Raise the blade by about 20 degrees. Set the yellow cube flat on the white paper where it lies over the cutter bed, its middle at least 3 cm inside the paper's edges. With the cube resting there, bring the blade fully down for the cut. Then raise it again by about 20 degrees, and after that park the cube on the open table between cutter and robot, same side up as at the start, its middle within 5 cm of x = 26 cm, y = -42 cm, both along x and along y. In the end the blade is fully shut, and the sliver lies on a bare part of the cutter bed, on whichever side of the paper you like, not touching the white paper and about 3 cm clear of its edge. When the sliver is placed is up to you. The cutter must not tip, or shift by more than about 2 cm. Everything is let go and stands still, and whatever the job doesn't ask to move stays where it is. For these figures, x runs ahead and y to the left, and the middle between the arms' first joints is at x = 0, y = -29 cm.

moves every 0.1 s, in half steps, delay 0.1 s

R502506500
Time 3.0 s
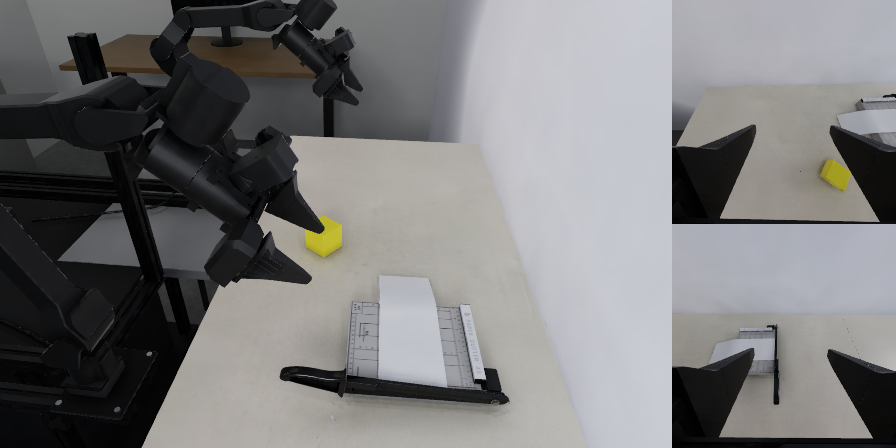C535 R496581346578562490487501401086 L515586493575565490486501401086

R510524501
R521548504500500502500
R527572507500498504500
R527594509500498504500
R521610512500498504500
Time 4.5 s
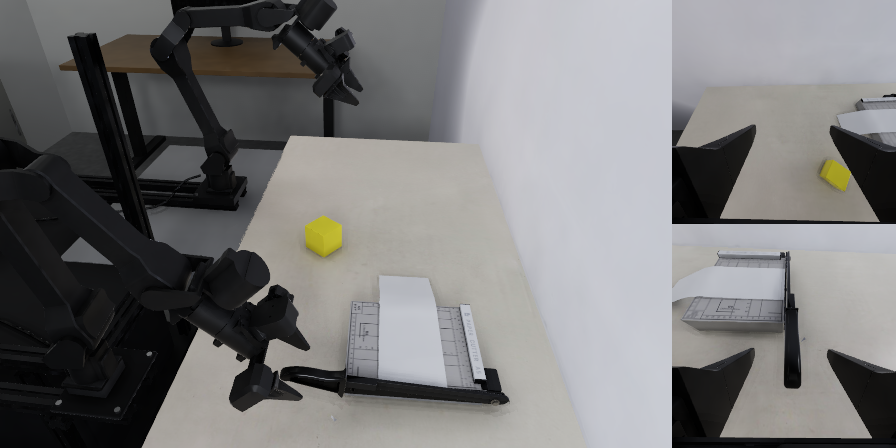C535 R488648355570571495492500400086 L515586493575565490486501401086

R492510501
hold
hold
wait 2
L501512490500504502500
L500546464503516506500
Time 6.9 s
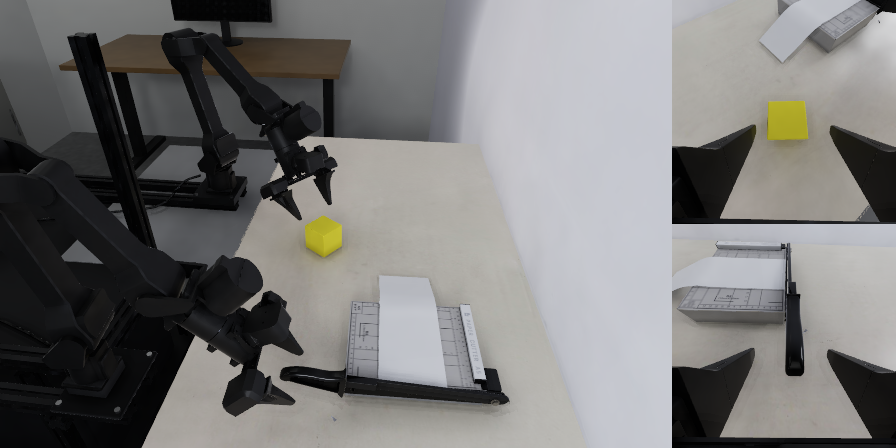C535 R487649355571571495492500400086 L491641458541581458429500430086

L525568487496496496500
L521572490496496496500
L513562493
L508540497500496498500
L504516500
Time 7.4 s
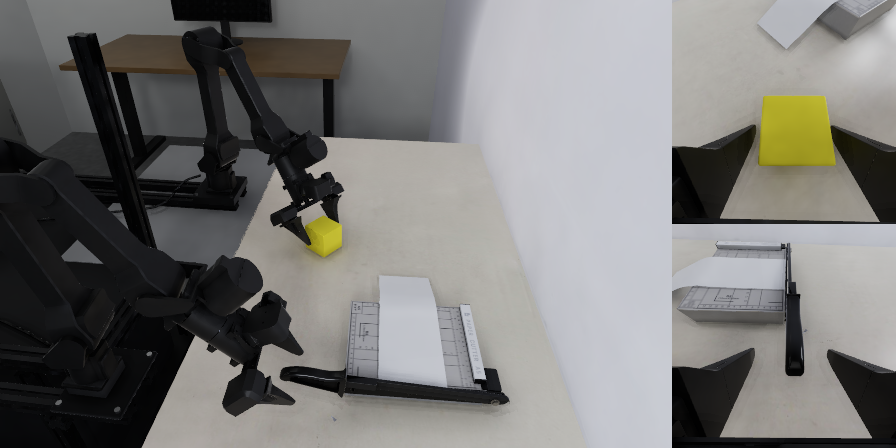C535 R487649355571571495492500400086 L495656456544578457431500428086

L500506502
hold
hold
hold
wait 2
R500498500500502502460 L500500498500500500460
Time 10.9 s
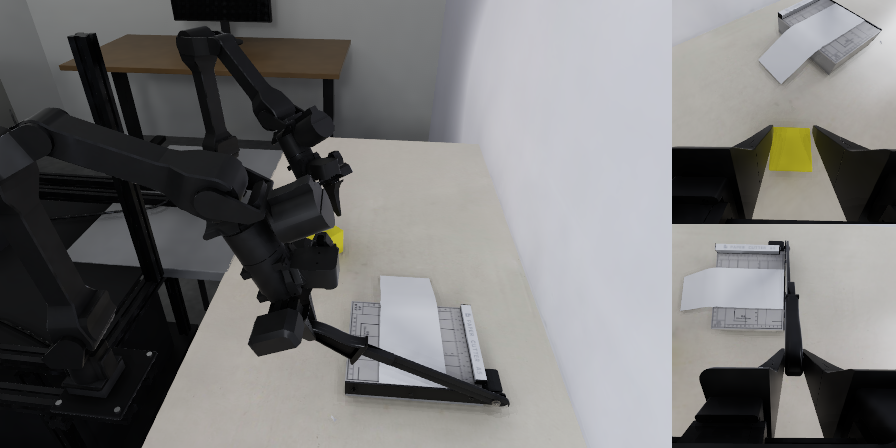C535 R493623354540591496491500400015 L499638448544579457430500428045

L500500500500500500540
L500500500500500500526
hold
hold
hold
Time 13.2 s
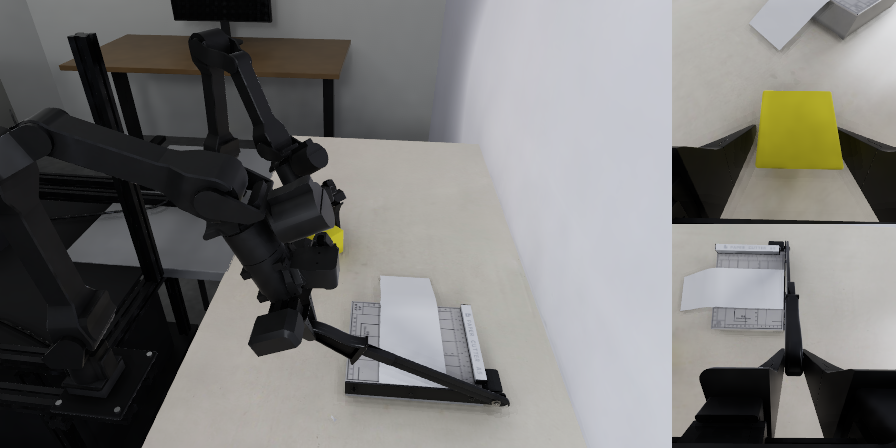C535 R494623354540591496491500400015 L496657451544578456429500429086

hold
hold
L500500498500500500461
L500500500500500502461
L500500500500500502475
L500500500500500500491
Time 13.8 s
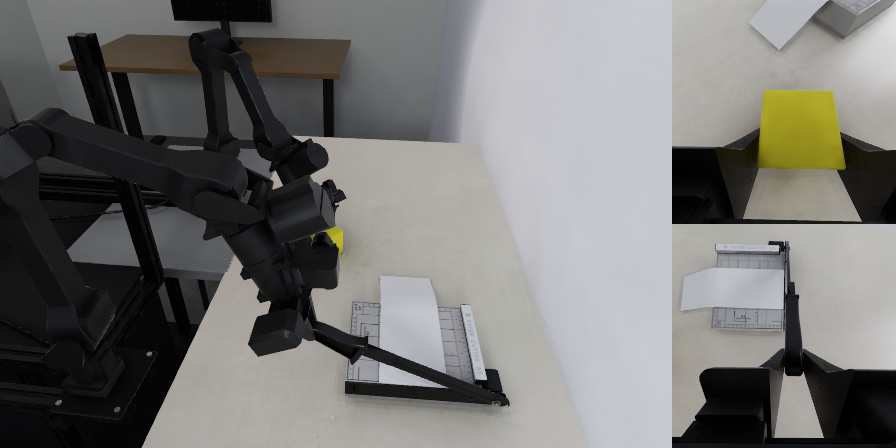C535 R494623354540591496491500400015 L496657451543579456429500429056

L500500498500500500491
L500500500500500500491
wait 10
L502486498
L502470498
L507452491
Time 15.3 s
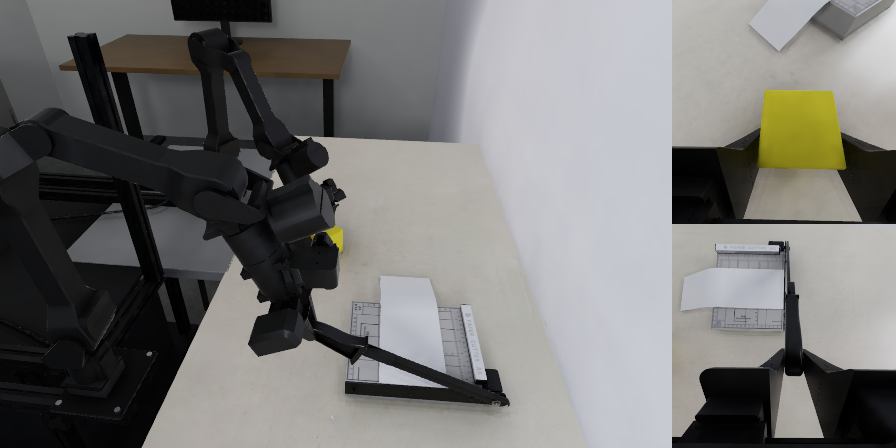C535 R494623354540591496491500400015 L496654451543579456429500429056

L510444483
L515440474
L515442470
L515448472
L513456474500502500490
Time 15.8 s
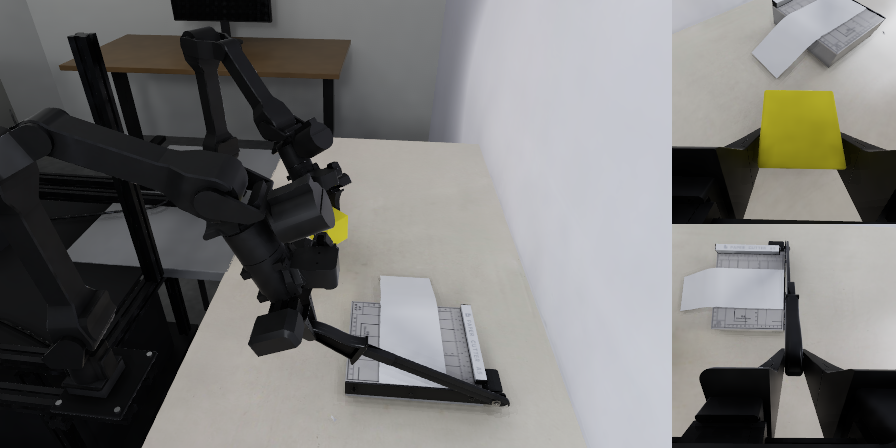C535 R494623354540591496491500400015 L499641445543579456429500430056

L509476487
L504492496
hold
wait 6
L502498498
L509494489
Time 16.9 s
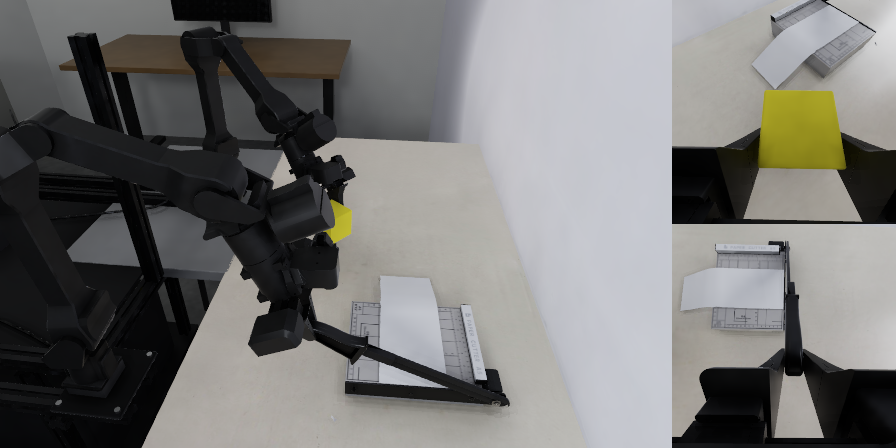C535 R494623354540591496491500400015 L500638443543579456429500430056

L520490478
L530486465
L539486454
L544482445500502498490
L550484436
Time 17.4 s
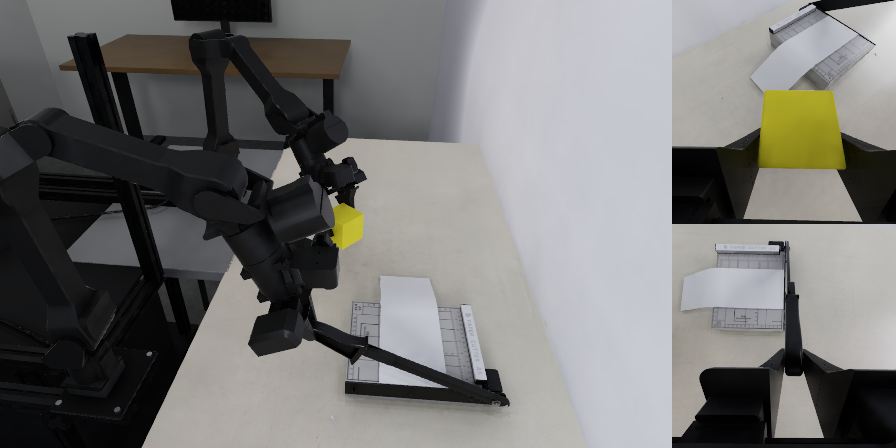C535 R494623354540591496491500400015 L508635433543579456428500430056

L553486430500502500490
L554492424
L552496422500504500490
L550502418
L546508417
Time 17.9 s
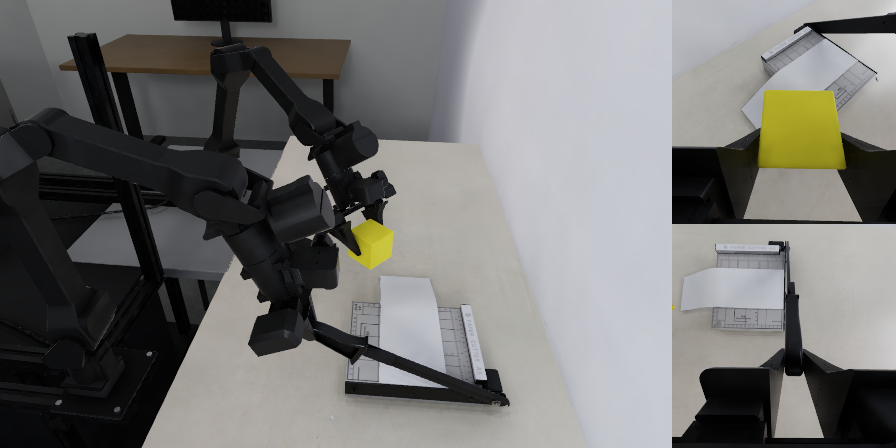C535 R494623354540591496491500400015 L521634414542579455426500432056

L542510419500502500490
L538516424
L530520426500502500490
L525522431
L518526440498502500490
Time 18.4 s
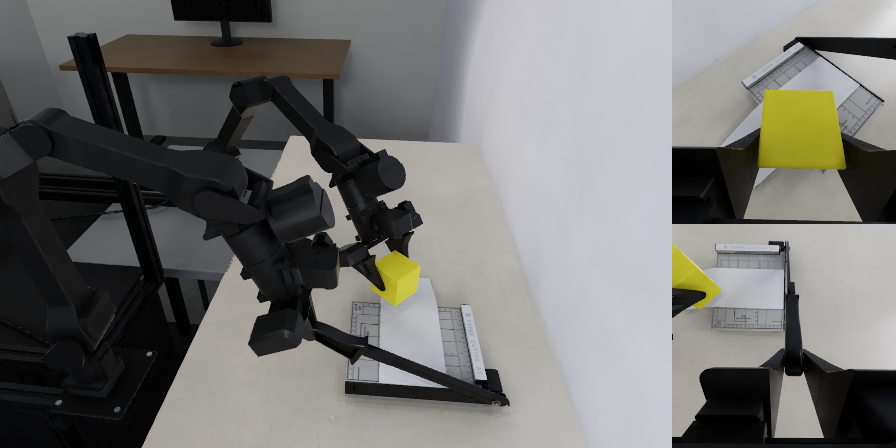C535 R494623354540591496491500400015 L530639395541579454425500434056

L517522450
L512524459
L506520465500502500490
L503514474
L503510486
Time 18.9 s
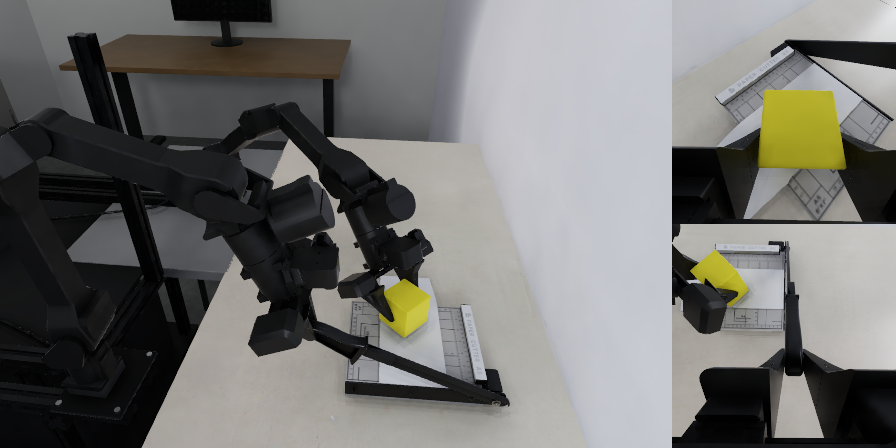C535 R494623354540591496491500400015 L532645385540579453424500435056

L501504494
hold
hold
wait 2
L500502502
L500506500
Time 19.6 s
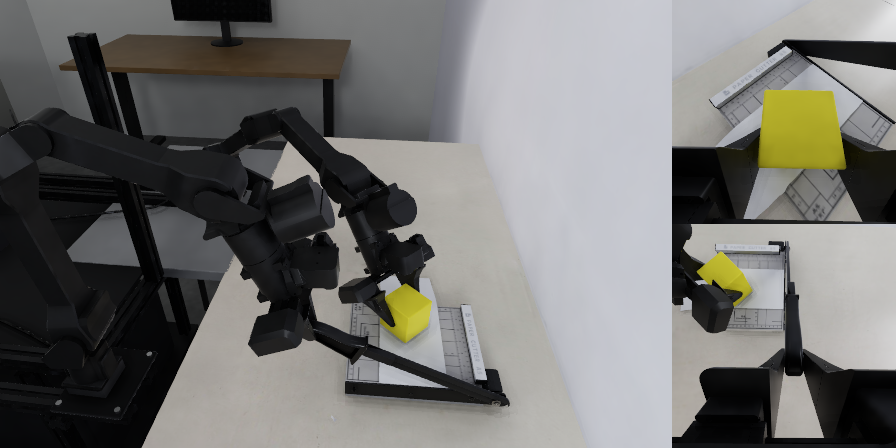C535 R494623354540591496491500400015 L532645384540579453424500435056

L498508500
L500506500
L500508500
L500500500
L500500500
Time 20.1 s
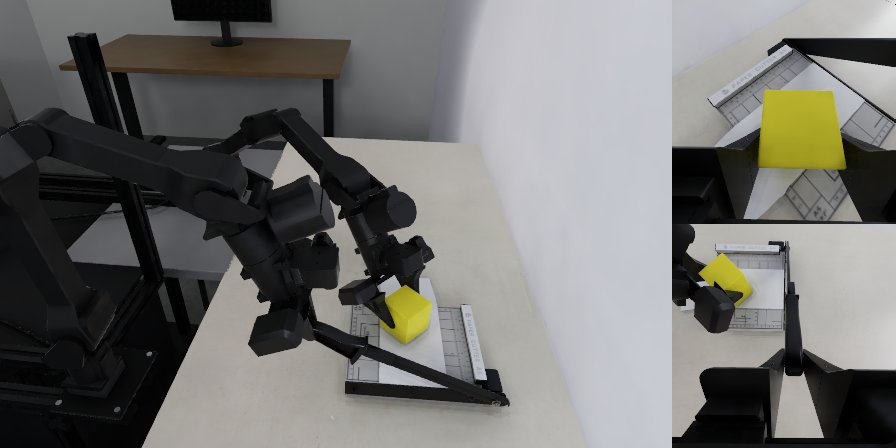C535 R494623354540591496491500400015 L532646384541578453424500434056

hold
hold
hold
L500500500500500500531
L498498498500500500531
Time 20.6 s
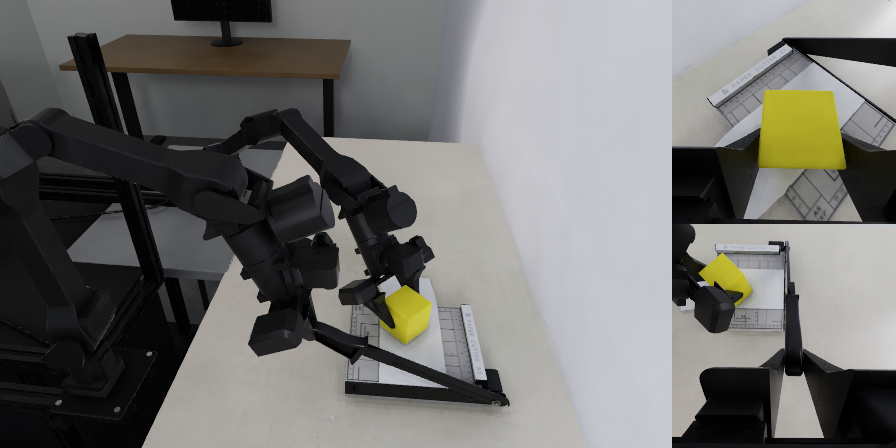C535 R494623354540591496491500400015 L532646384541579453424500434064

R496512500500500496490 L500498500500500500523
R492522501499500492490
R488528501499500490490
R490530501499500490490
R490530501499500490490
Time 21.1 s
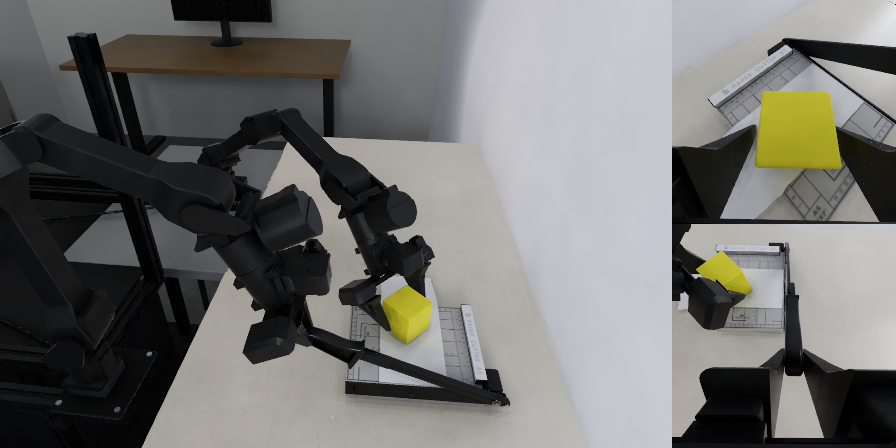C535 R492627354547588496491500400015 L533646384541579453425500434086

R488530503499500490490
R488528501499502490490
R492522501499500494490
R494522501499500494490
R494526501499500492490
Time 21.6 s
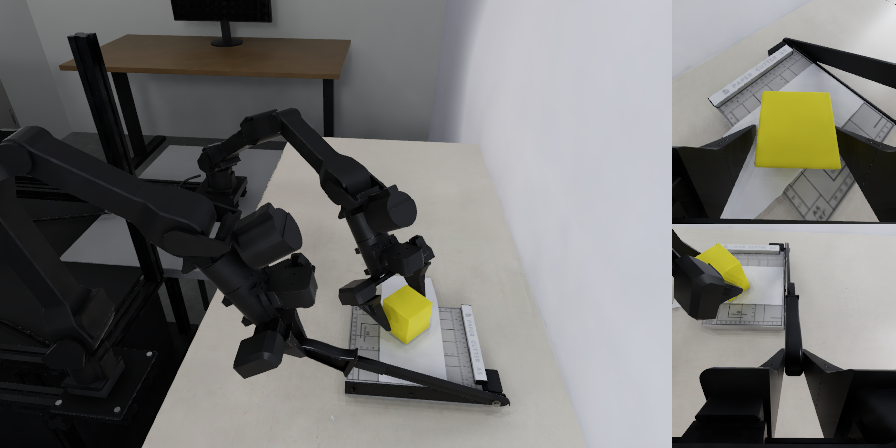C535 R490633355554584495491500400015 L533646384541579453425500434086

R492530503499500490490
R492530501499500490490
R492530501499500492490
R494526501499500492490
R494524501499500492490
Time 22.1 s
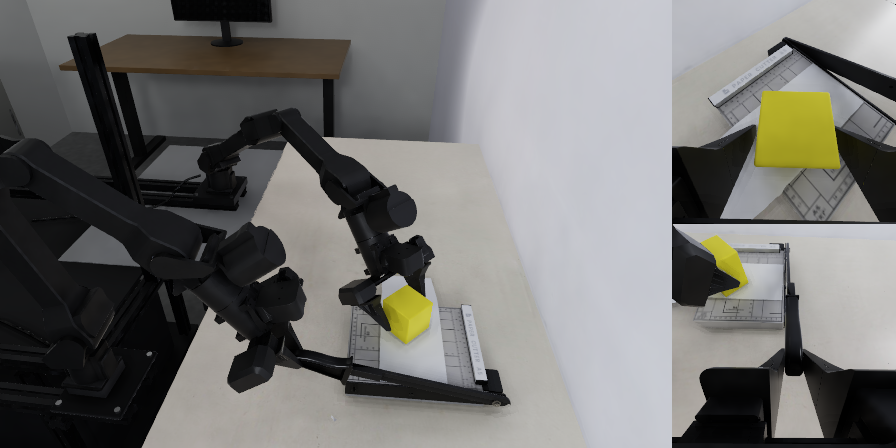C535 R488640355561579494491500400015 L533646384541579453425500434086

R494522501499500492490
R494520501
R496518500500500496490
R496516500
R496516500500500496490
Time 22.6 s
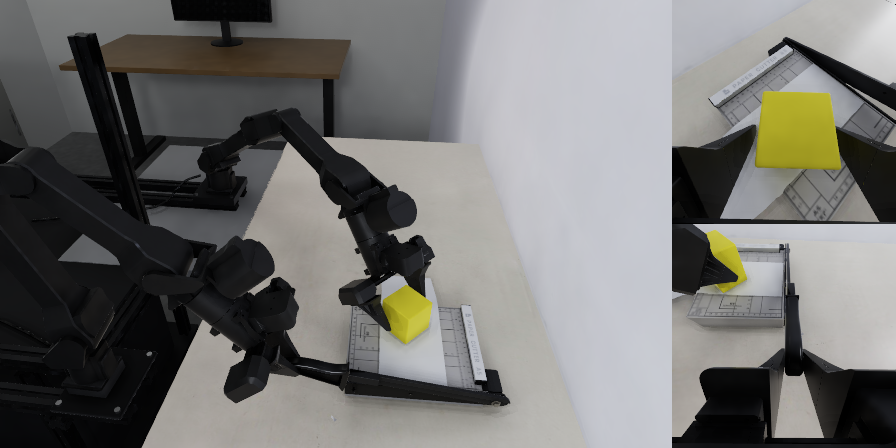C535 R487644355565575494491500400015 L533646384541579453425500434086

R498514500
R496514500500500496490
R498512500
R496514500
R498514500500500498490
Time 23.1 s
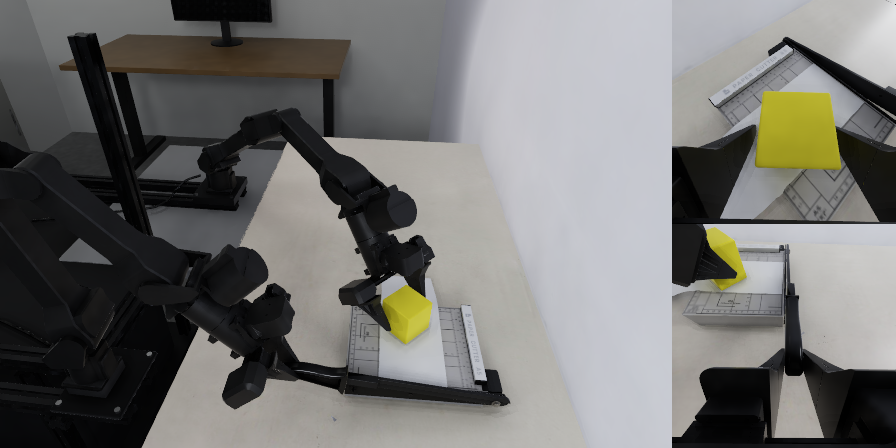C535 R487646355568573494491500400015 L533646384541579453425500434086

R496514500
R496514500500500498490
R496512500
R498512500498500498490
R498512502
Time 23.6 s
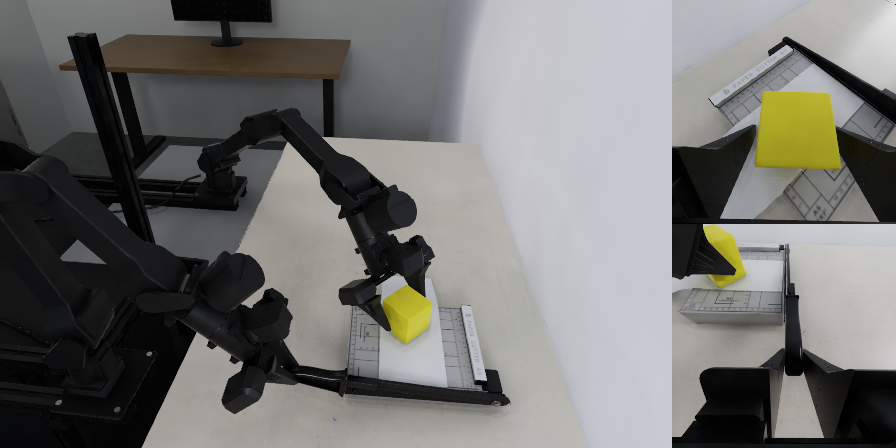C535 R487648355570571494491500400015 L533646384541579453425500434086

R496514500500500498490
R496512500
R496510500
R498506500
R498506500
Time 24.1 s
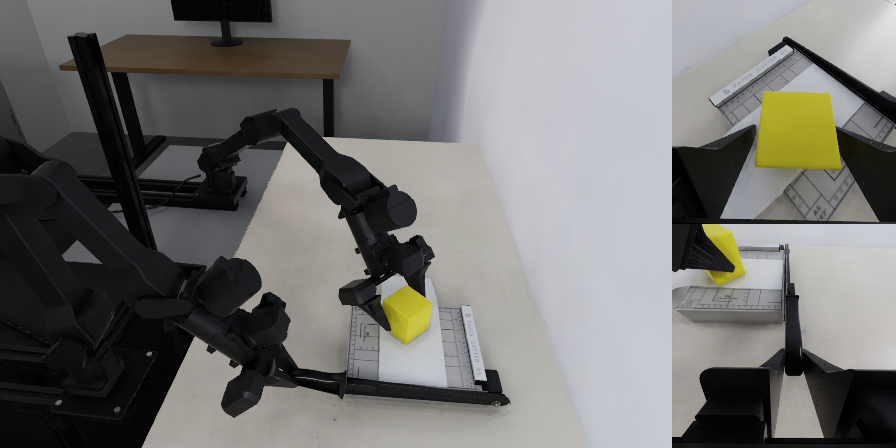C535 R487650355571570493491500400015 L533646384541579453425500434086

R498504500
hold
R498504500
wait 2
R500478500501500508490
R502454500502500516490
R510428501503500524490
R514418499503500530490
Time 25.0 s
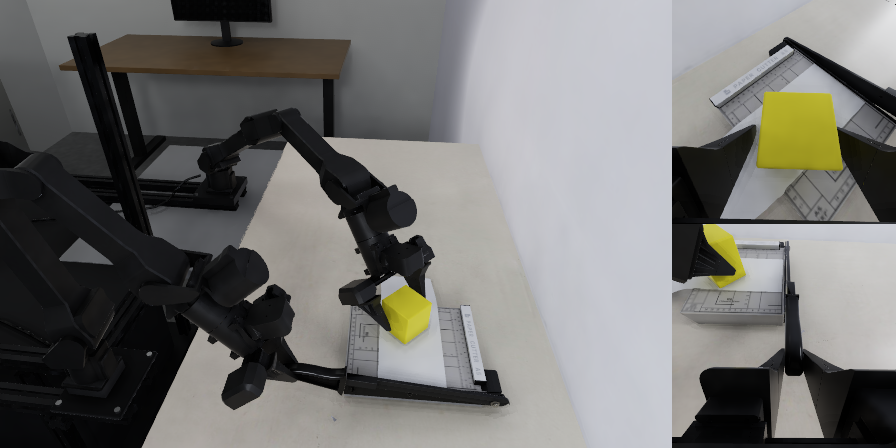C535 R487643355563577494491500400015 L533646384541579453425500434086

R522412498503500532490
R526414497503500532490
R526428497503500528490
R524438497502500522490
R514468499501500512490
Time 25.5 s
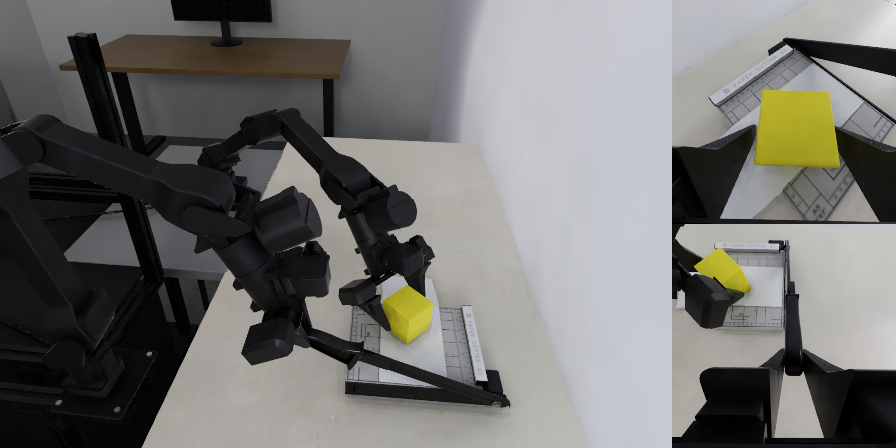C535 R493624354541591496490500400015 L533646384541579453425500434086

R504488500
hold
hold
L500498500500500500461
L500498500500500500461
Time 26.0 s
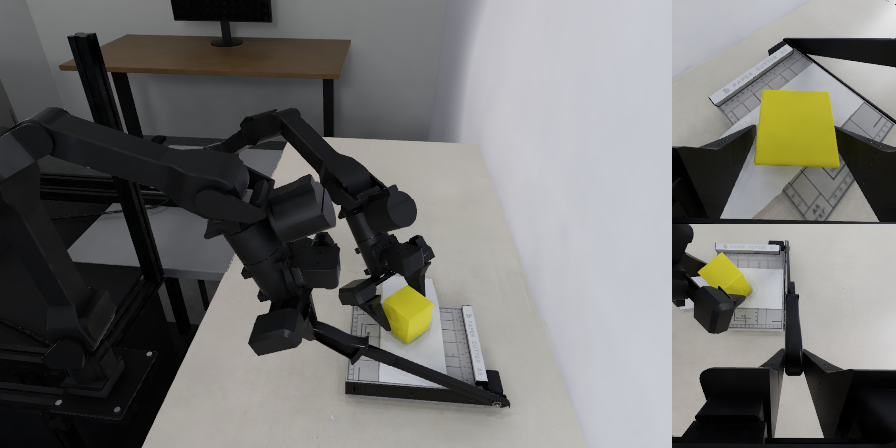C535 R494623354540592496490500400015 L532646384541579453425500434071

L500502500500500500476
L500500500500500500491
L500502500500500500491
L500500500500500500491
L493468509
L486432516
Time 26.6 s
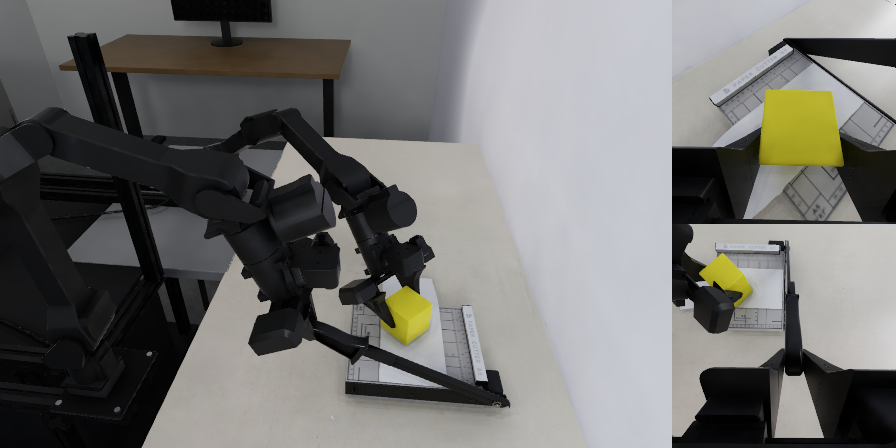C535 R494623354540592496490500400015 L532645385540579454425500434056

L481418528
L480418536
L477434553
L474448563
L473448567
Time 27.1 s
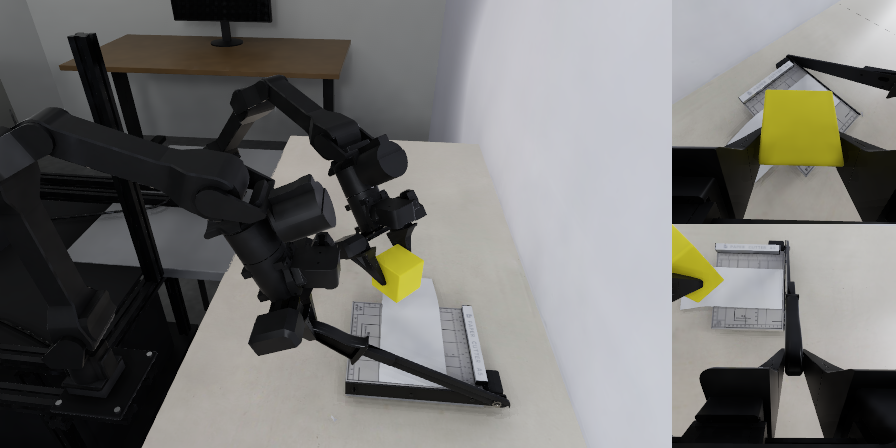C535 R494623354540592496490500400015 L527626395541579454425500434056

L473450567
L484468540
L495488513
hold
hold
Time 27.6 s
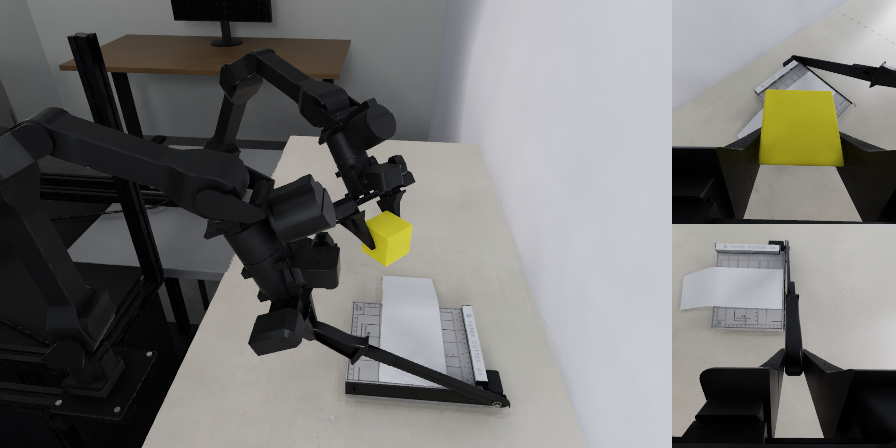C535 R494623354540592496490500400015 L524619403541578453425500434056

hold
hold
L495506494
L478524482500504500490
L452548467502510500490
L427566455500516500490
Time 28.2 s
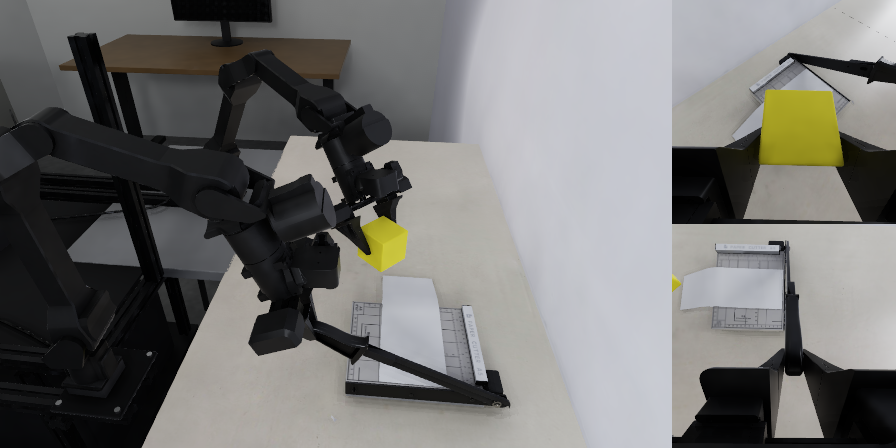C535 R494623354540592496490500400015 L519624400539579452422500437056

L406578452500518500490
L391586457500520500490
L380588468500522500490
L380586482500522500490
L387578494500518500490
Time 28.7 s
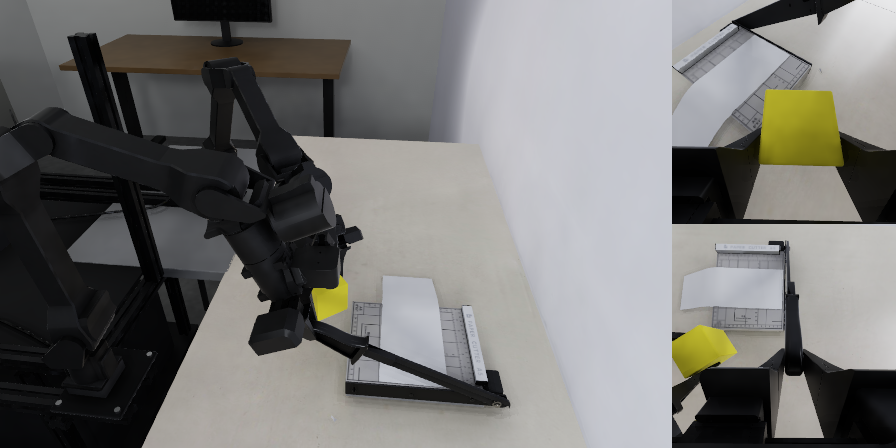C535 R494623354540592496490500400015 L491645392530579446412500452056

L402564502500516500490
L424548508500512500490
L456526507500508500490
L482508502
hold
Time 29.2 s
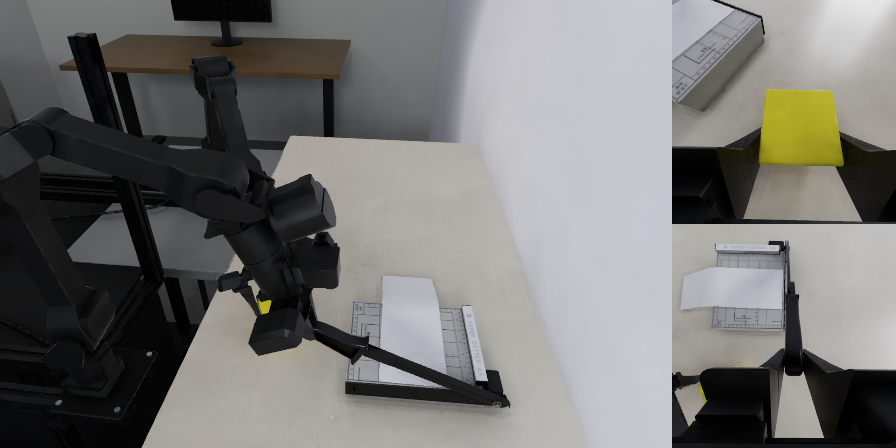C535 R494623354540592496490500400015 L475655394524579444408500460056

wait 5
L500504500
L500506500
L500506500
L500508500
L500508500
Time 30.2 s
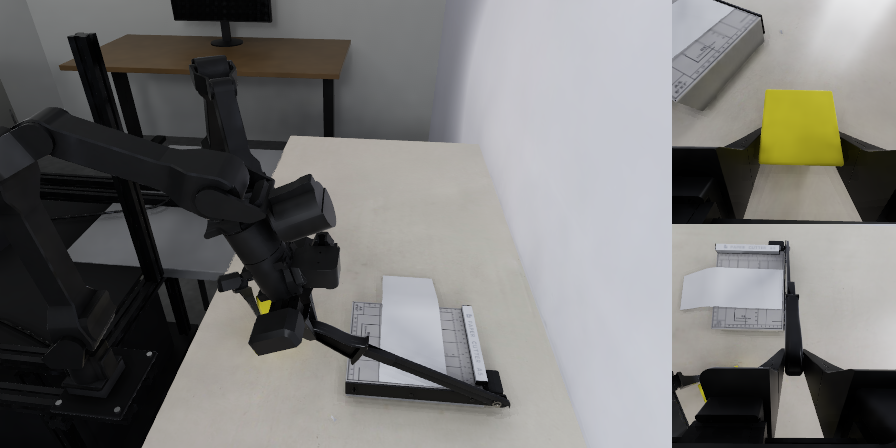C535 R494623354540592496490500400015 L475655393525579444408500460056

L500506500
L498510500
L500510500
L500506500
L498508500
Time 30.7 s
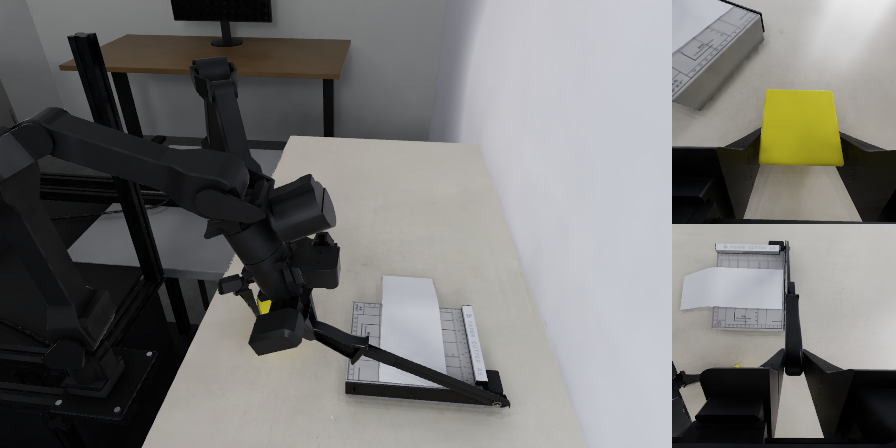C535 R494623354540592496490500400015 L476656393525578443408500460056

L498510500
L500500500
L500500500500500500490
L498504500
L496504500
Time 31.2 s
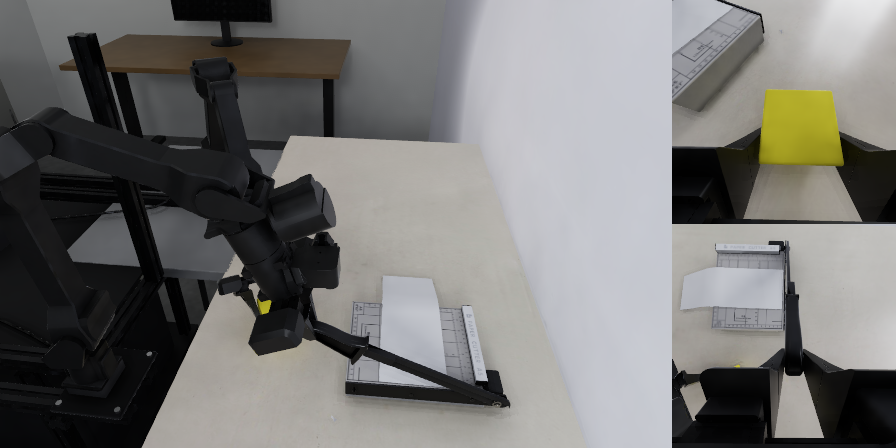C535 R494623354540592496490500400015 L476656393525578442408500460056

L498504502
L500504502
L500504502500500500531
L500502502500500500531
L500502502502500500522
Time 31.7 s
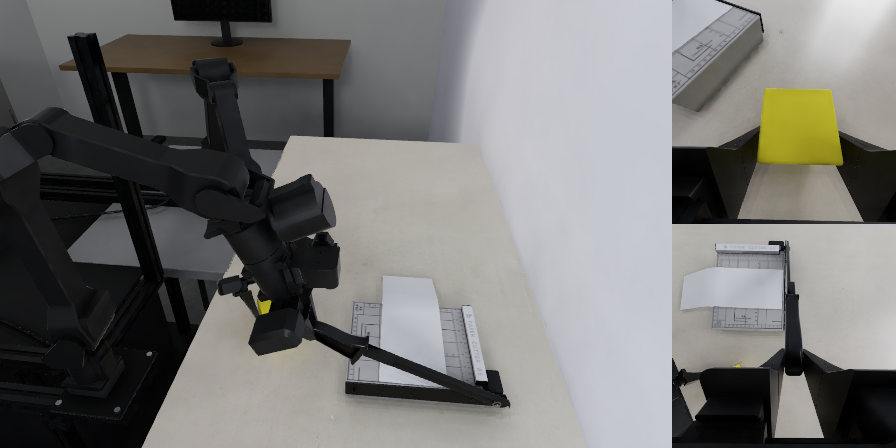C535 R494623354540592496490500400015 L475657393525578443408500460085

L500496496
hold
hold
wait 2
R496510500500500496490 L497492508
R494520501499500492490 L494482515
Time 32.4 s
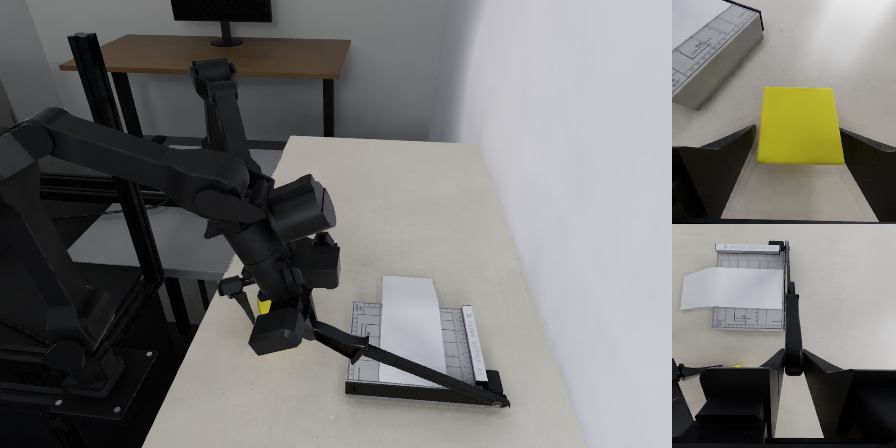C535 R493623354541591496490500400015 L475657393525578443408500460085

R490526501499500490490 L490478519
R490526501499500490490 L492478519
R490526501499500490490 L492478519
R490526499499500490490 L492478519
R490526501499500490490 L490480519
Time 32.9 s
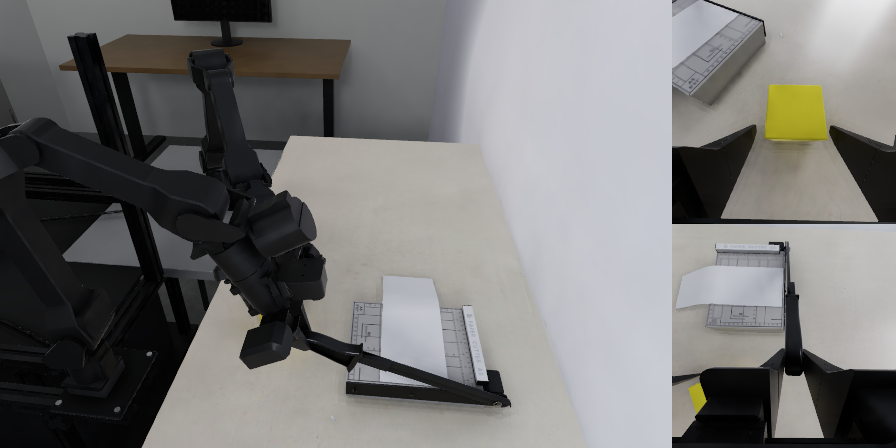C535 R491630355549587495490500400015 L473651398525578443408500460085

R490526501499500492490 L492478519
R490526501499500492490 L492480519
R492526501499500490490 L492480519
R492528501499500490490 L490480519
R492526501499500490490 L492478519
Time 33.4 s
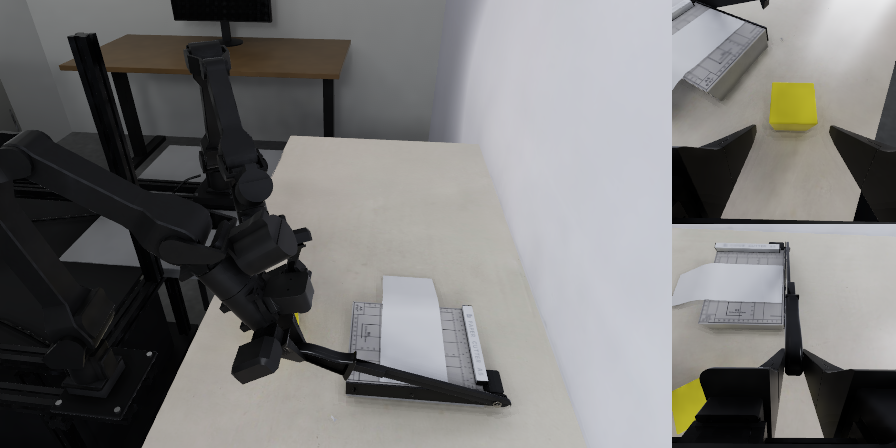C535 R489636355556582495490500400015 L471645402525578443408500460085

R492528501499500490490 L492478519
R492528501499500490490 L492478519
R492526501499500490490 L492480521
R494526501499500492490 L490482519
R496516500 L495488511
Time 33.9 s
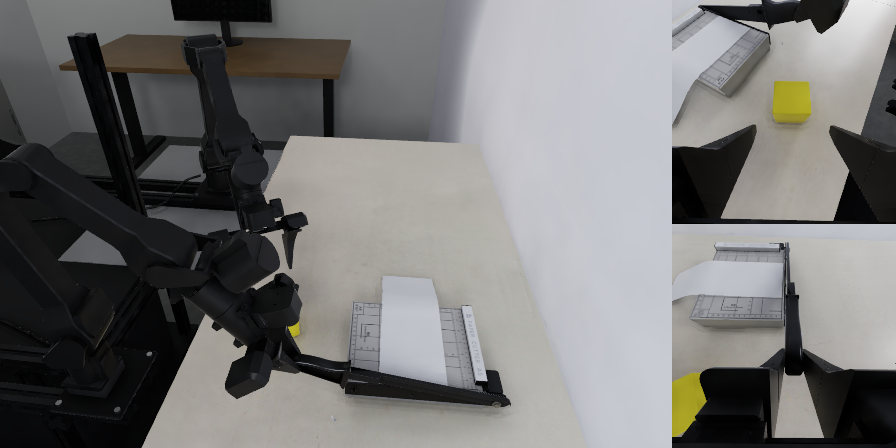C535 R487642355564577494490500400015 L470640407525578443408500460085

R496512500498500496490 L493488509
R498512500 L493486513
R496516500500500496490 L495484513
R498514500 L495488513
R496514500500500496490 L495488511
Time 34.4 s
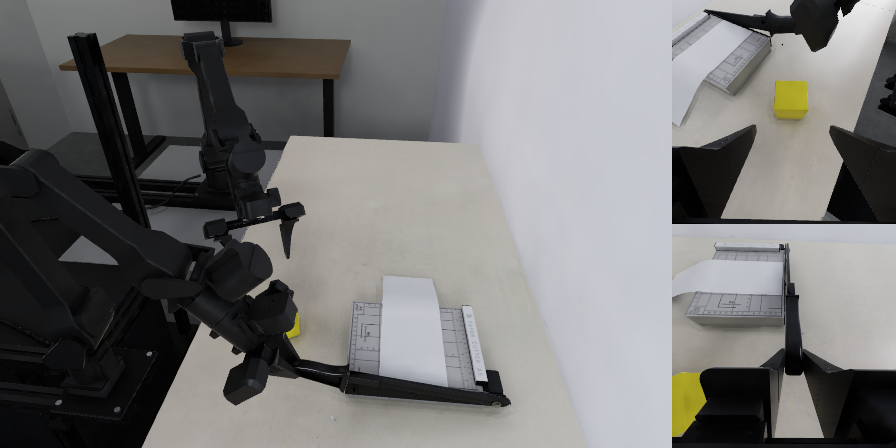C535 R487645355567574493490500400015 L468636409525578443408500460085

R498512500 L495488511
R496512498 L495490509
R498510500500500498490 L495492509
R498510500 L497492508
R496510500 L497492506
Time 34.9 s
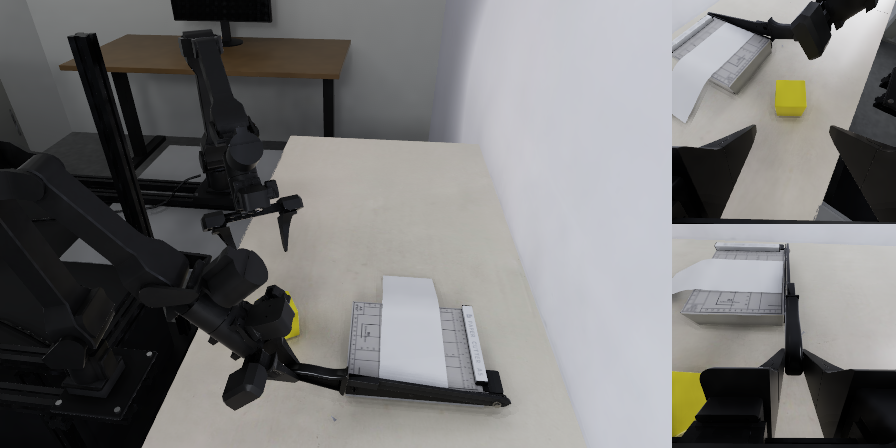C535 R487647355569572493490500400015 L467634411525578443408500460085

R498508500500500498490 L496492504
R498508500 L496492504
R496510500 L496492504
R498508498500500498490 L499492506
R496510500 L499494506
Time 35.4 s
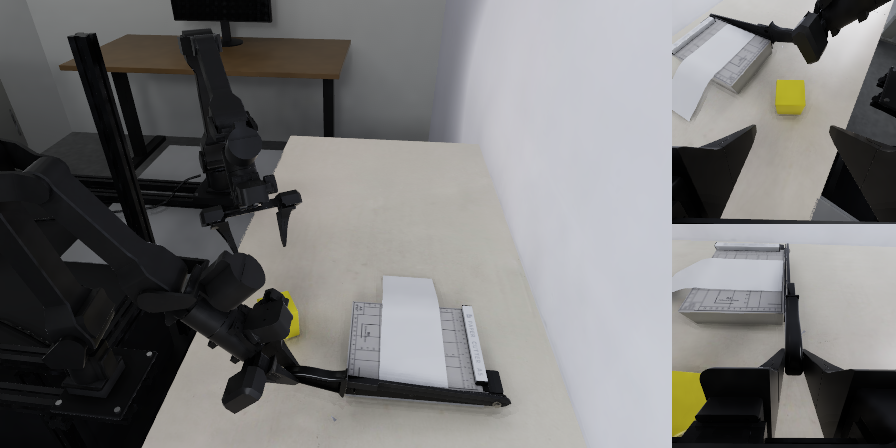C535 R487649355570571493490500400015 L467632413525578443408500460085

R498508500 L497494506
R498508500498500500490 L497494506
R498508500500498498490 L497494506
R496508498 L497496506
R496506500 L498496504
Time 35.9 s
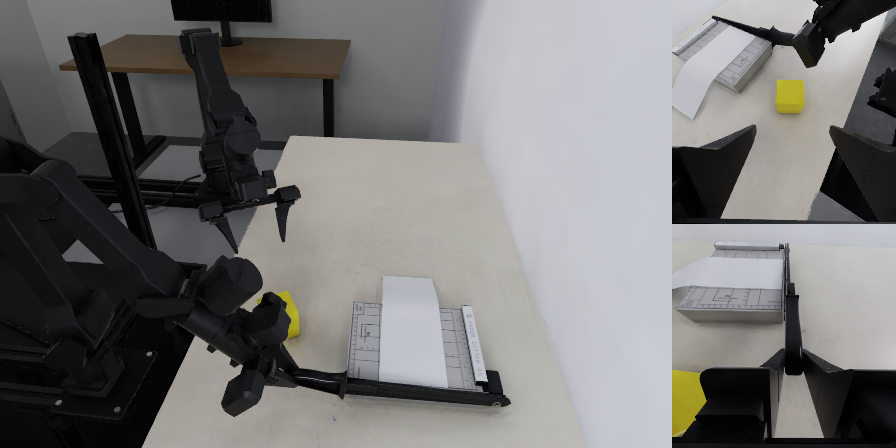C535 R486650355571570493491500400015 L466630414525578443408500460085

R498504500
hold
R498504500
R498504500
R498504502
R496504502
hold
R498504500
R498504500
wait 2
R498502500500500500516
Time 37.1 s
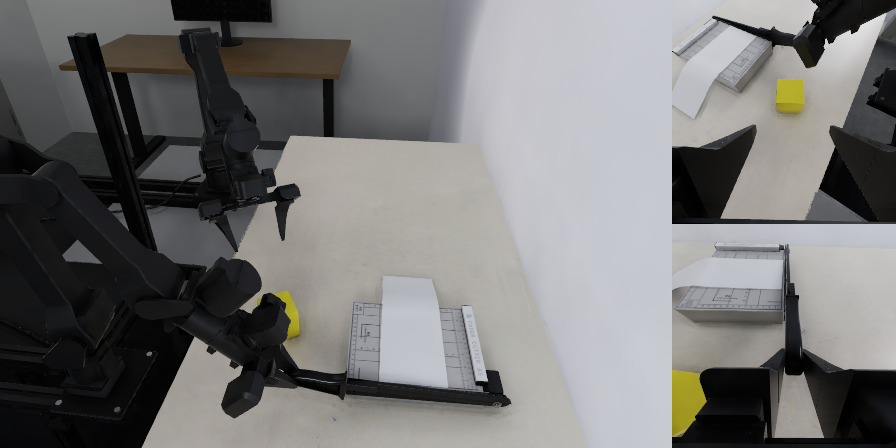C535 R487650355572569493491500400015 L466630414525578443408500460085

R498502500500500500516
R498502500500500500513
hold
hold
hold
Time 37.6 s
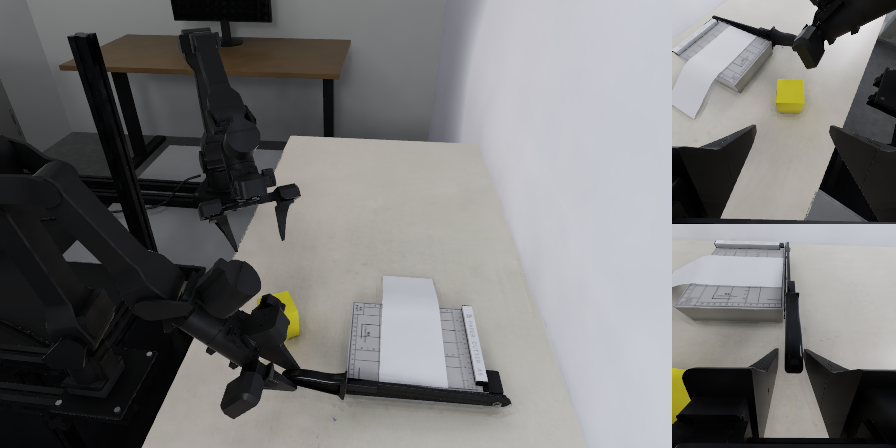C535 R486651355571570493491500400029 L466630414525578443408500460085

hold
R504468498
R506436499
R508424483
R507430467
R506434457
R505434455
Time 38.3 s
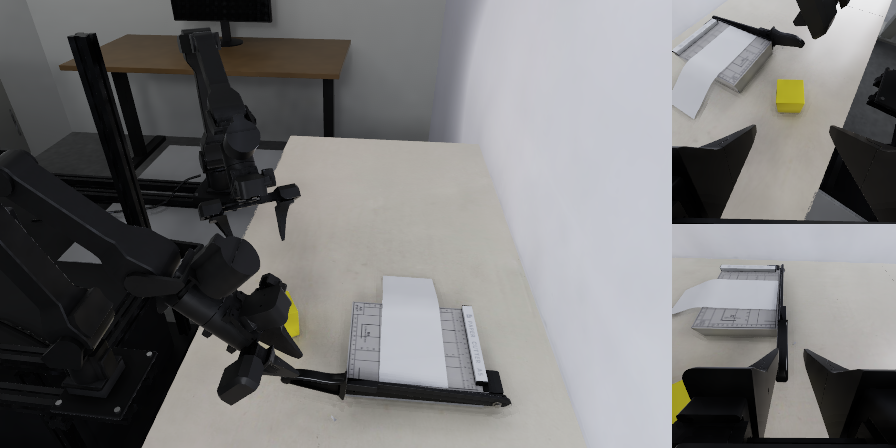C535 R488635349571570493490500400029 L466630414525578443408500460085

R503460474
R501486492
hold
hold
hold
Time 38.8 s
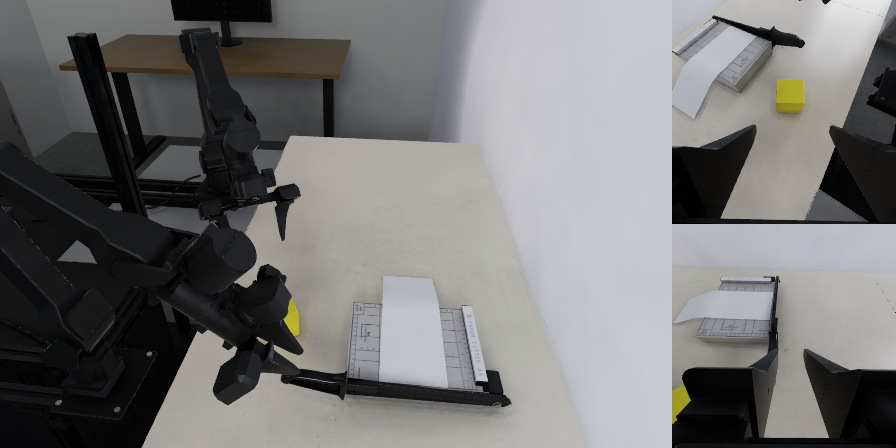C535 R489629346572570494491501400029 L466630414525578443408500460085

R502498500500502502500
R504502500507506505500
R508506497515512508500
R510510499521516512500
R512514501528522515500
R516516500532526519500
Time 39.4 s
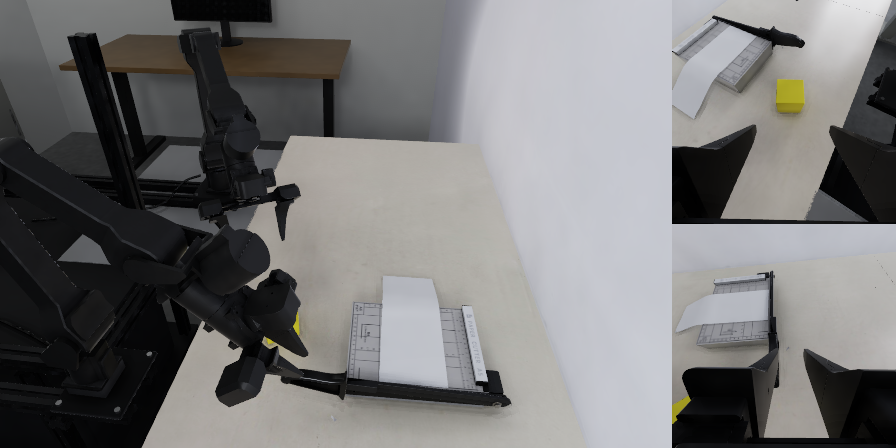C535 R491631346565576496479512403029 L466630414525578443408500460085

R518518498537532522500
R518522498539538526500
R518526498541542530500
R518528498542546532500
R516528498542548532500
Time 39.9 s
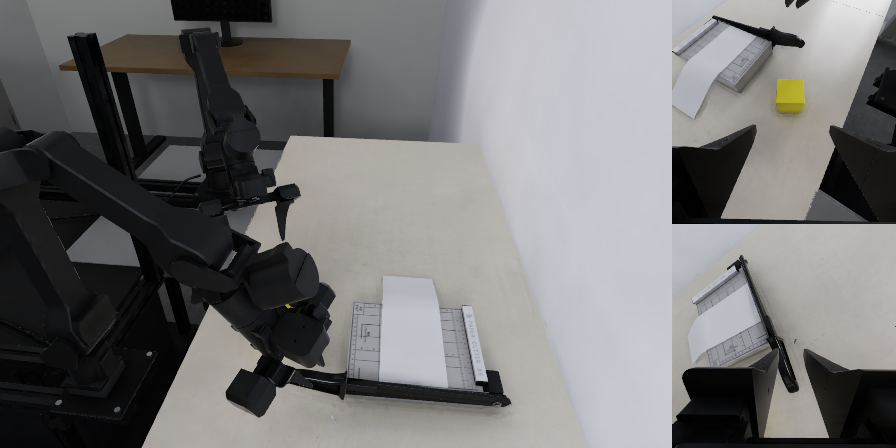C535 R495637345545589504443532424029 L466630414525578443408500460085

R516530498540552534500
R514532499536552536500
R512532499532552535500
R510532499530550535500
R508530497528550535500
